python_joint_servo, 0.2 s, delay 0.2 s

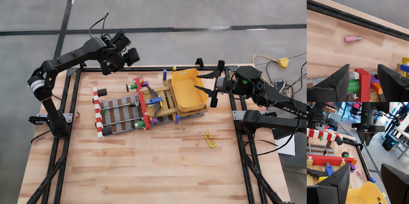R joints -30 39 35 -7 -12 -27, 115 -187 291, 29 94 -18, 89 -20 41, 35. L joints 37 104 94 -57 -4 -67, 268 126 188, 30 -29 -91, 21 -91 36, 32. Camera -315 -10 1017, 43 1 -90, -1 -100 -1
right.servo_j([-0.520, 0.686, 0.617, -0.130, -0.203, -0.467])
right.gripper.move(0.035)
left.servo_j([0.642, 1.814, 1.637, -0.988, -0.074, -1.167])
left.gripper.move(0.032)

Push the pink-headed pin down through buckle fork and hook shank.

right.gripper.move(0.036)
left.servo_j([0.637, 1.874, 1.684, -1.008, -0.092, -1.174])
